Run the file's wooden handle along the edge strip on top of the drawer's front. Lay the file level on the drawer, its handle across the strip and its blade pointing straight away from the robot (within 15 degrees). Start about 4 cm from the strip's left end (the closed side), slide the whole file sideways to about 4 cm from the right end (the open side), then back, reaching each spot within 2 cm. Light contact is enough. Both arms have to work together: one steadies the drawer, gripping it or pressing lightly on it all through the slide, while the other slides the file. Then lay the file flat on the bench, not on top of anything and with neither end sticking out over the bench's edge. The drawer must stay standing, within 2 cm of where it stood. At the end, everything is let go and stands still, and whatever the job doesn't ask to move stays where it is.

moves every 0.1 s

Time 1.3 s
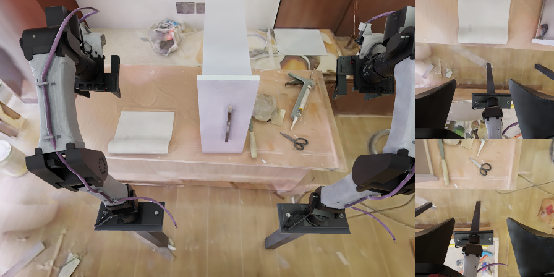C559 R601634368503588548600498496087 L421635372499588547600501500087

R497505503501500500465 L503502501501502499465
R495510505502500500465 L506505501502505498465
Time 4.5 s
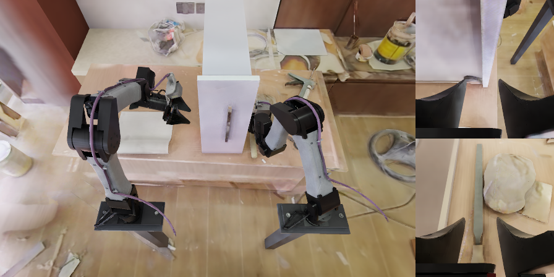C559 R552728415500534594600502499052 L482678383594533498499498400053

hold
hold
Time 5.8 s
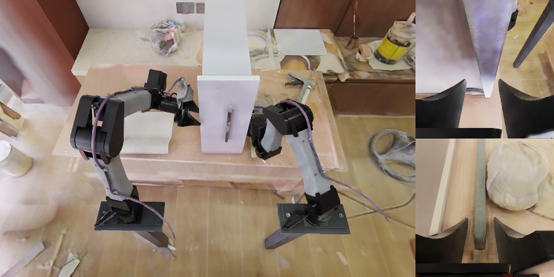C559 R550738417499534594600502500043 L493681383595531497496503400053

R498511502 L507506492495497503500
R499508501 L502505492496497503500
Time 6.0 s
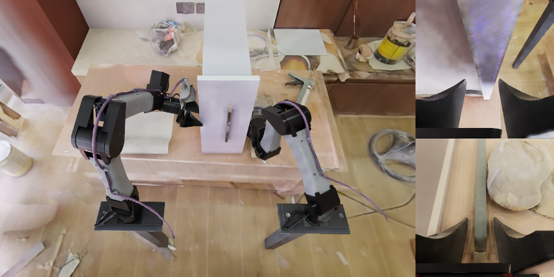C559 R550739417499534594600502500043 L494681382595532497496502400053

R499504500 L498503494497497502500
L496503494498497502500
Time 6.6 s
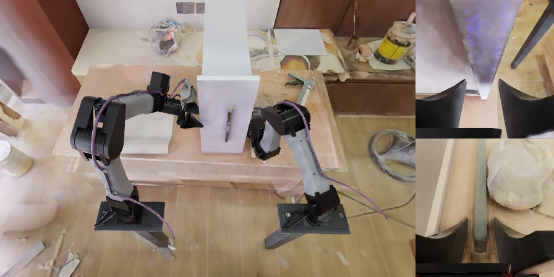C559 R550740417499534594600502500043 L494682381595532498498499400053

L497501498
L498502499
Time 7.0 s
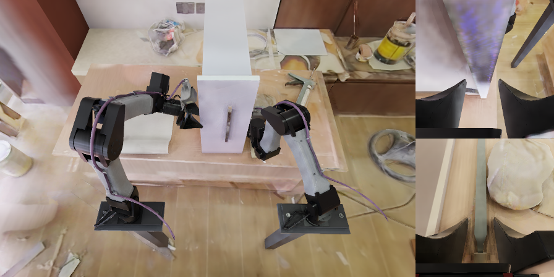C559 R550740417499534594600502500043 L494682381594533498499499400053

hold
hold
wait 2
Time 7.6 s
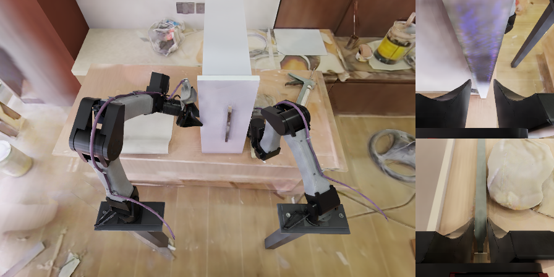C559 R550740417499534594600502500020 L494682381594533498499499400028

R500501499500499499480 L500500500500500500465
R500500499500500499483 L500500501500500500481
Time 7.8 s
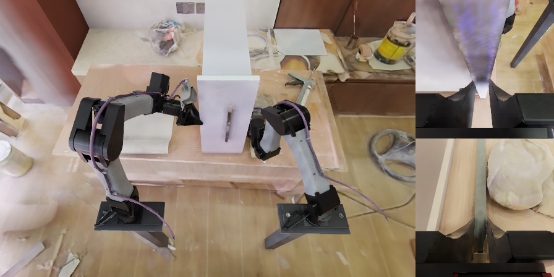C559 R550740417499534594600502500019 L494682381594533498499499400021

R500500499500500499482 L500500501500500500481
R500500499500500500482 L500500501500500500481
R500493499
R501486499
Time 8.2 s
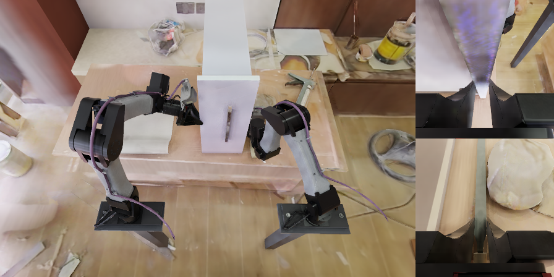C559 R550740417499534594600502500019 L494682381594533498499499400021

R501467499
R502448500
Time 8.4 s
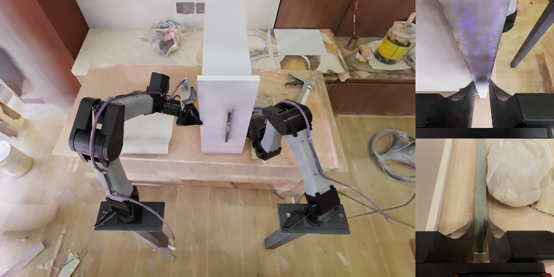C559 R551739415499538592600500501019 L494682381594533498499499400021

R503424502504500501490
R504406504508500502490
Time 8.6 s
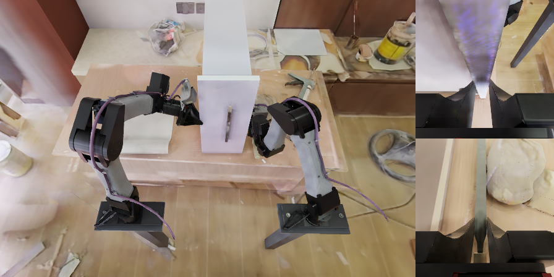C559 R551732413499542591600499502019 L494682381594533498499499400021

R506392506511501503490
R507388505511501503490
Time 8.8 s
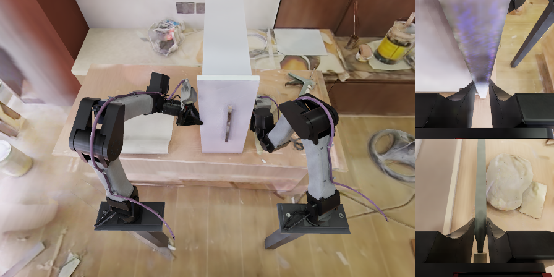C559 R551718412498541591600500502019 L494682381594533498499499400021

R509390503511501503490
R510393501510501503490
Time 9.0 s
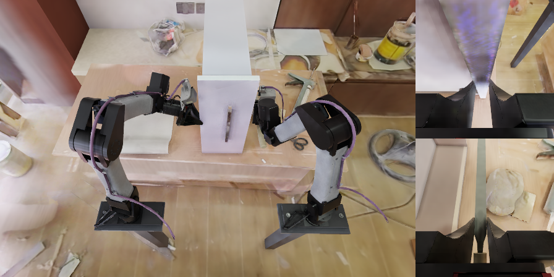C559 R552703411497539592600500503019 L494682381594533498499499400021

R509394500510501503490
R507393501510502502490
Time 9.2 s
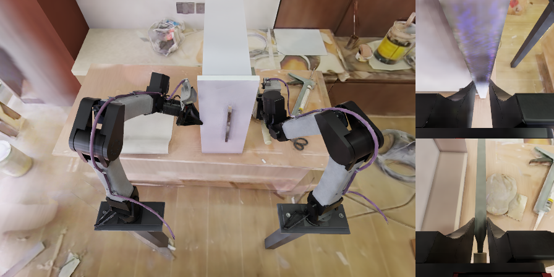C559 R554693408497542591600499503019 L494682381594533498499499400021

R503386506513502503490
R500377509515502504490
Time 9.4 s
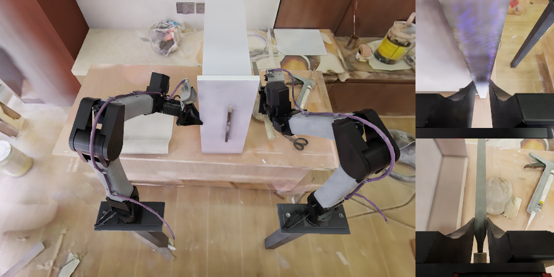C559 R554681408498542591600498504019 L494682381594533498499499400021

R499373507516502505490
R500374504515502504490
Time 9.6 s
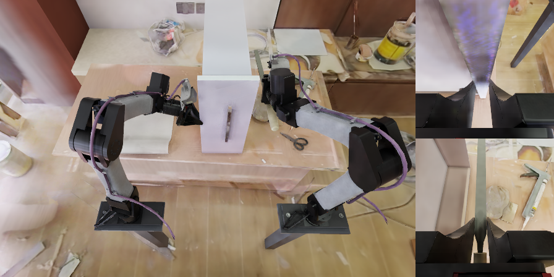C559 R553666408497540591600499504019 L494682381594533498499499400021

R500376501515502504490
R501377499514503504490
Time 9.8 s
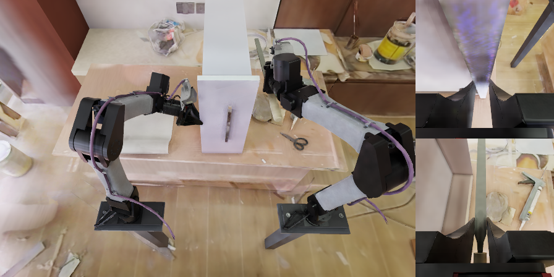C559 R552656408496540592600499504019 L494682381594533498499499400021

R498378496514503504490
R496377494515503504490
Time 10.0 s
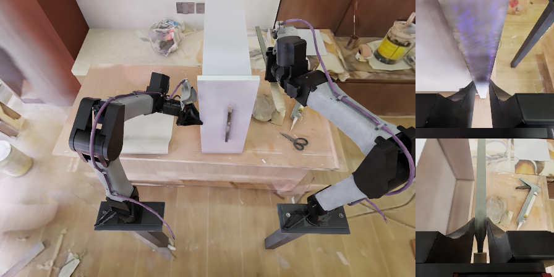C559 R551642408496539592600499505019 L494682381594533498498499400021

R475393495515504504490
R456415497512504503490
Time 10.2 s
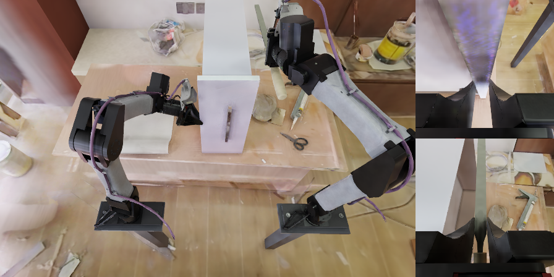C559 R545621407494531595600500507019 L494682381594533498498499400021

R439455500507505502490
R434482502504506502490
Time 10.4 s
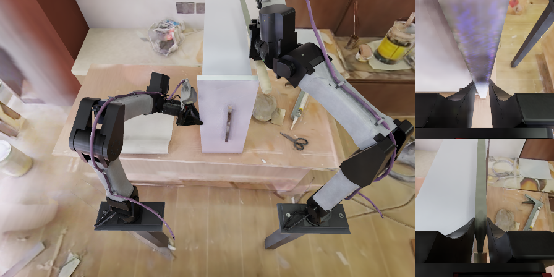C559 R530618407491531595600499510019 L494682381594533498498499400021

R443491503504508503490
R452487503506510504490
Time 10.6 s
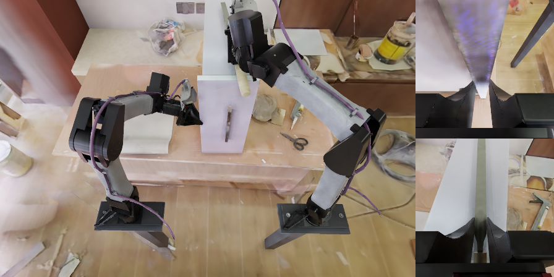C559 R517622407491533594599497511019 L494682381594533498498499400021

R473478502508510505490
R488472501508510506490
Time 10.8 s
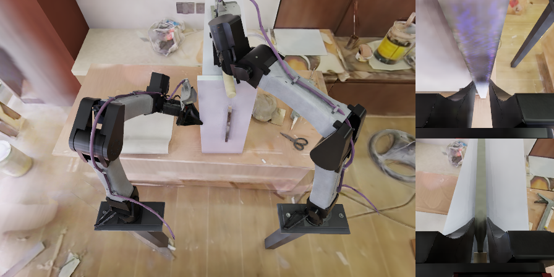C559 R510623407491533594599497511019 L494682381594533498498499400021

R504471501507510506490
R511471502507509505490
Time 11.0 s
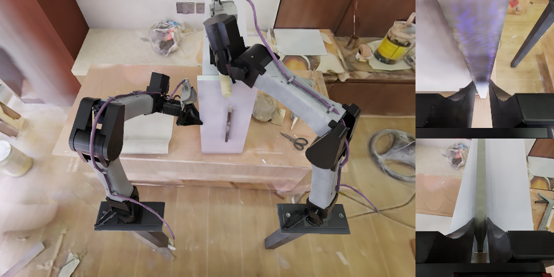C559 R508623407492532594600497509019 L494682381594533498498499400021

R513473501506508505490
R512474500506507504490
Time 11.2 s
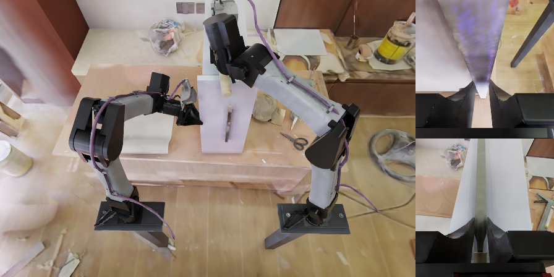C559 R508622407494531595600498507019 L494682381594533498498499400021

R511475500506506504490
R510476500505505504490
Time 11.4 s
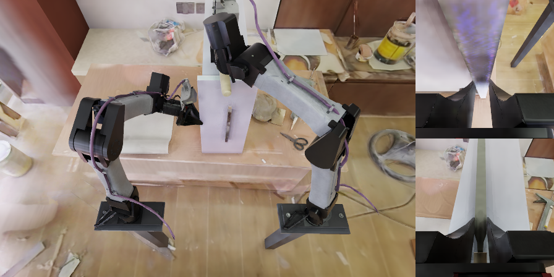C559 R509621407495531595600498506019 L494682381594533498498499400021

R509479499505504504490
R507484499504503503490
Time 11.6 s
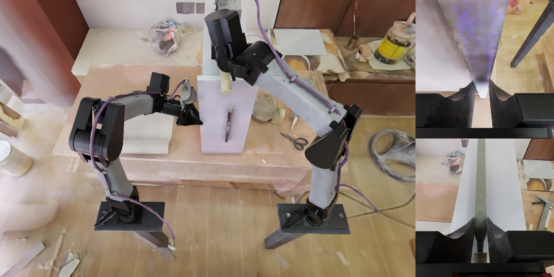C559 R510618408497528596600500503019 L494682381594533498498499400021

R505492498
R504493498
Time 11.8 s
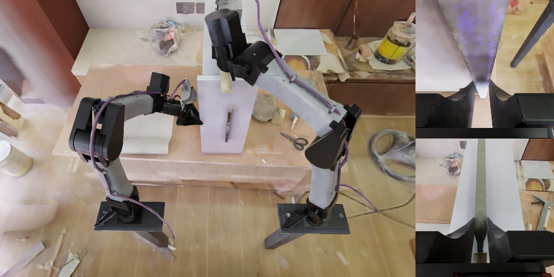C559 R510618408498527596600500502019 L494682381594533498498499400021

R502494498
R502494497
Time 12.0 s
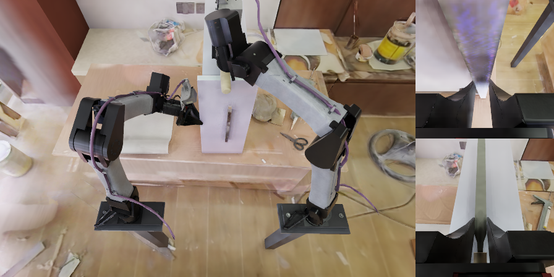C559 R510618408498527596600500502019 L494682381594533498498499400021

R502495497
R502495497
